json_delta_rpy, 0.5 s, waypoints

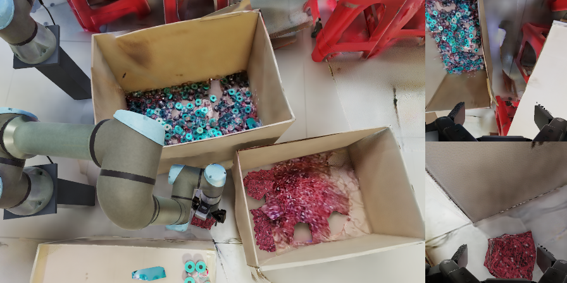R 542 -425 94, -18 -48 -86, -84 52 -12, 88. L 377 318 825, 49 -2 -87, 3 100 0, 88. Camera 571 -405 1304, 3 25 -97, 99 -12 0

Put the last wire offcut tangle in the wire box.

{"right": {"position": {"x": -19.5, "y": 2.7, "z": -39.0}, "rotation": {"roll": 0.0, "pitch": 2.5, "yaw": 4.0}}}
